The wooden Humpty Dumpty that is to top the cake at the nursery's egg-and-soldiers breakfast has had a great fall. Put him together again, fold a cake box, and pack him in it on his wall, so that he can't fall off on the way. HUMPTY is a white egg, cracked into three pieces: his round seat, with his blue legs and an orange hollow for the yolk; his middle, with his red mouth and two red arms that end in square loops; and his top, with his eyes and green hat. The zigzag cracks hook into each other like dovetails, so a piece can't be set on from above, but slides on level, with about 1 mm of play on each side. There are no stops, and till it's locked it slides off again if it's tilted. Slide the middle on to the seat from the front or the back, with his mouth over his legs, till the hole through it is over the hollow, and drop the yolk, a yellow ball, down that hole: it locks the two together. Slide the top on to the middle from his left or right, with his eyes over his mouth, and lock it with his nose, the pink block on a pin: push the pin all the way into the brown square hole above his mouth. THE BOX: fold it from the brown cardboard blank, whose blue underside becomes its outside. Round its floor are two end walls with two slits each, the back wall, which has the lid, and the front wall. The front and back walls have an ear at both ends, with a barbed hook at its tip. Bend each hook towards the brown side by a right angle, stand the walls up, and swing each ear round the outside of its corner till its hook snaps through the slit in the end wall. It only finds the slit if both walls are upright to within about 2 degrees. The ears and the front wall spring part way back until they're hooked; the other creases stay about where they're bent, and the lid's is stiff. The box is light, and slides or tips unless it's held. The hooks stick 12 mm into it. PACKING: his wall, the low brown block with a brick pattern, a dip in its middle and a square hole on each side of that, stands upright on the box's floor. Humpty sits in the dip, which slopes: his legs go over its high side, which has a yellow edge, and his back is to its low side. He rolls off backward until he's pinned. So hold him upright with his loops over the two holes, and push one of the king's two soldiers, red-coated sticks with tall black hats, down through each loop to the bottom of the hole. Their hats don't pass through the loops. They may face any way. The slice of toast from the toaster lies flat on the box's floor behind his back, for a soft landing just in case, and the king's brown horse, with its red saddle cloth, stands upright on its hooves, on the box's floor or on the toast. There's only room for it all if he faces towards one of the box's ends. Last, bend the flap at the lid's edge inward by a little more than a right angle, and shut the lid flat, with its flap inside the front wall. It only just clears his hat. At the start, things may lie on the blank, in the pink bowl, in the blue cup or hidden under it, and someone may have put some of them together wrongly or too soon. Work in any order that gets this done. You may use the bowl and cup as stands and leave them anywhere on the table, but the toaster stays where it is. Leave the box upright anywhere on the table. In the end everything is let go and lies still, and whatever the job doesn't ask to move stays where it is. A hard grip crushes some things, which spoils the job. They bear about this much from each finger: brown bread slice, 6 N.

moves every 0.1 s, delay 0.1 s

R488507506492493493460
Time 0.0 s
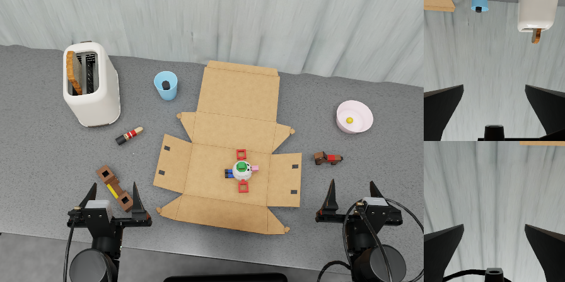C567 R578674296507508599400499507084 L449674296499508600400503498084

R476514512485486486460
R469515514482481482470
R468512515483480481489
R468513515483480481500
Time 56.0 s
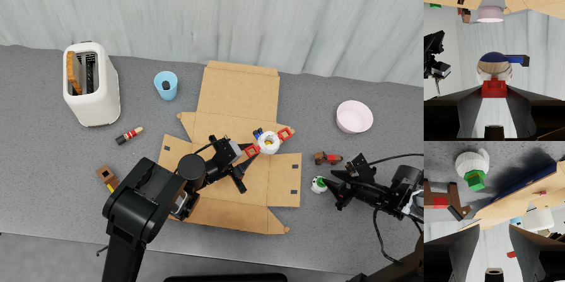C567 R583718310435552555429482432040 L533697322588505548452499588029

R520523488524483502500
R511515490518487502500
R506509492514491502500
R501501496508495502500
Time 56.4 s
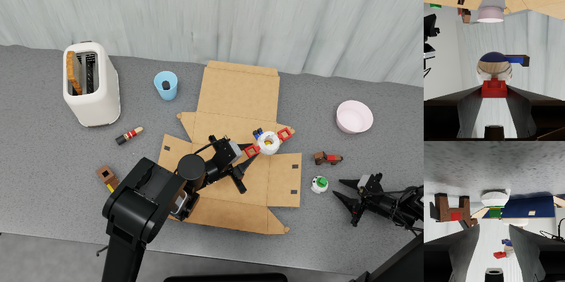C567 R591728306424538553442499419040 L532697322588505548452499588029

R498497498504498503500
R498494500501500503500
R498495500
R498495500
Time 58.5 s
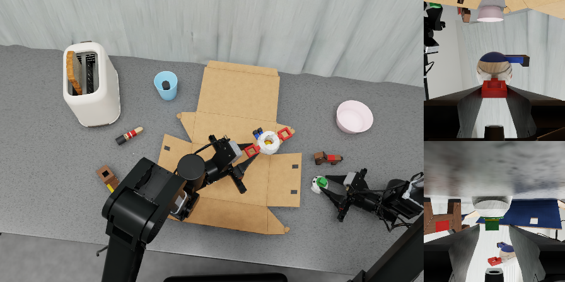C567 R582731311423535553443499418040 L532697322588505548452499588029

R496502506
R499501505502499499460
R501500503502499499460
R501500502501500500474
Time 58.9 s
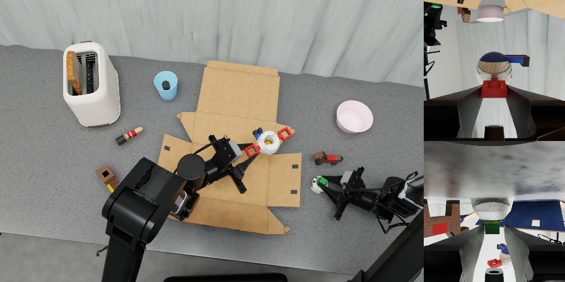C567 R581731312423535553443499418018 L532697322588505548452499588029

R500501501501500500484
R501501501501500500484
R500501501501500499484
hold
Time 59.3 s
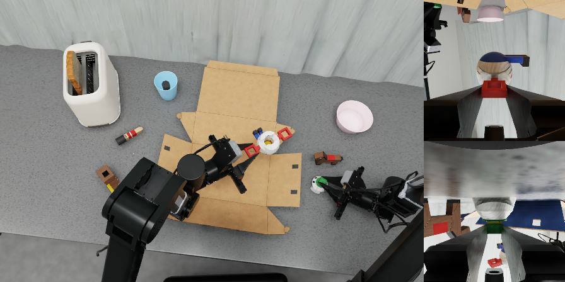C567 R580731313422534553443500418018 L532697322588505548452499588029

hold
hold
hold
hold
hold
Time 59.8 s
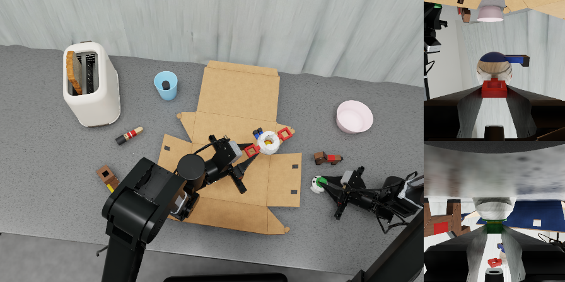C567 R580731313423534553443500418018 L532697322588505548452499588029

hold
hold
R499477501499501500490
R498453503 L500500500499500499490
R488443517500508502490
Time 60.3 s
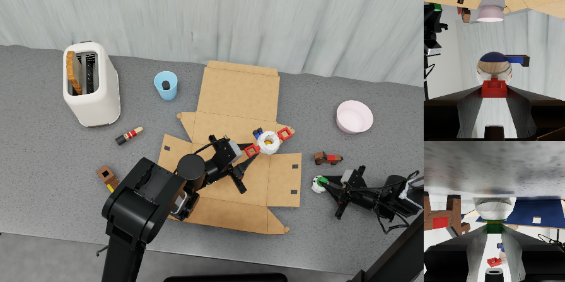C567 R581723314424536554443503418018 L532696322588505548452499588029

R478450527499514504490
R477453538500517504490
R481451543501519504490
R480451541500519504490
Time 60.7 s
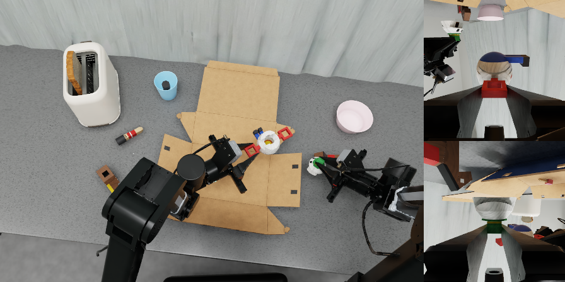C567 R572708323433536565431502427018 L532696322588504548452500588029

R479452540499519504490
R479453538499520503490
R479454539500520503490
R479469522500514502490
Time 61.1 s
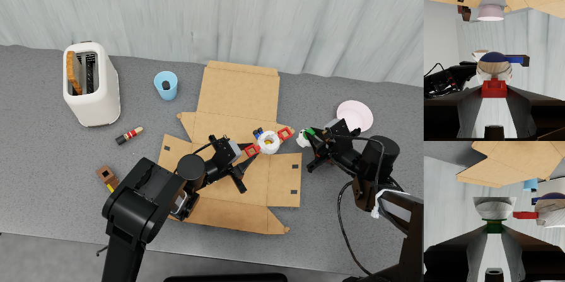C567 R561688339451535580415501447018 L532696322588504548452500588029

R479485504500508502490
R483495497499503501490
R487495498
R494495500
